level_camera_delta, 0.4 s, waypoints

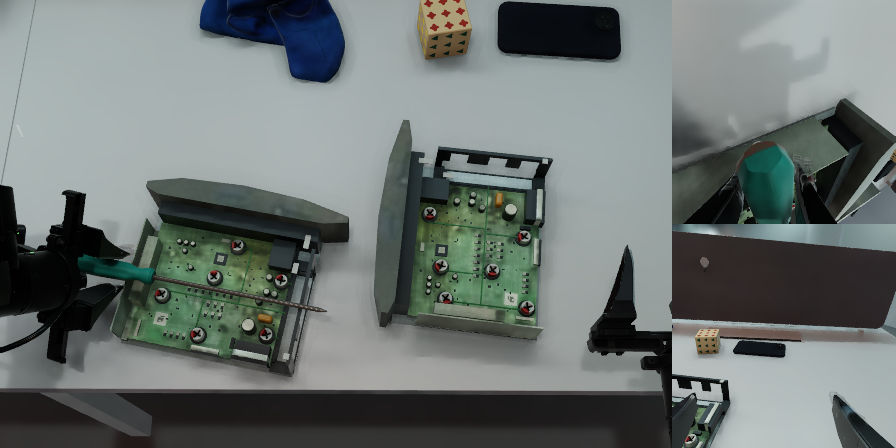R 295 678 237, 3 1 100, 100 -5 -3, 88. L -257 798 274, 39 84 38, 17 -47 86, 34. Camera 847, -2 93 38, 100 2 0

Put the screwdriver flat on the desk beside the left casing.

R500500500 L500497503500501500501
